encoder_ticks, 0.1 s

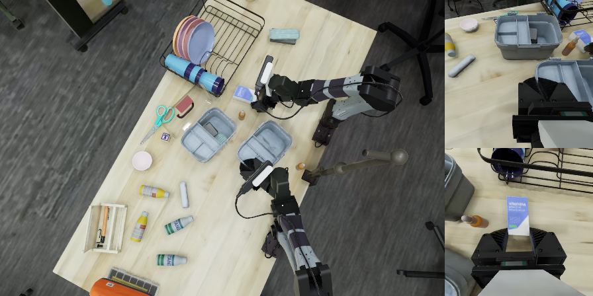R joints 8 75 24 2 2 2, 325 -205 34, 67 7 -74, 11 -99 0, 52. L joints -52 51 14 1 -28 -18, 242 81 91, 82 -27 -51, -32 -95 -1, 4. Camera 239 257 1244, 9 -16 -98, -90 -45 -1
2144,2896,2323,2075,2071,2066,52,1453,2623,2203,2065,1724,1839,4

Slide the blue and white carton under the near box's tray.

2147,2825,2409,1824,2058,2030,11,1458,2622,2206,2061,1725,1842,0
